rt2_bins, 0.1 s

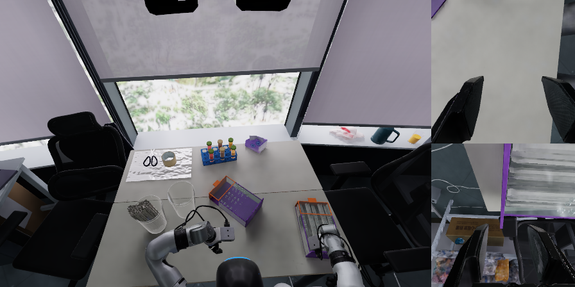R 186 -435 119, -6 -47 -88, 99 -11 -1, 39. L 225 43 127, -1 -34 -94, -100 -1 1, 55. Camera -48 46 1020, 69 -1 -72, -4 -100 -3

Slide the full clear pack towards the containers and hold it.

0 128 128 127 128 128 128 130 128 128 128 128 128 128 76
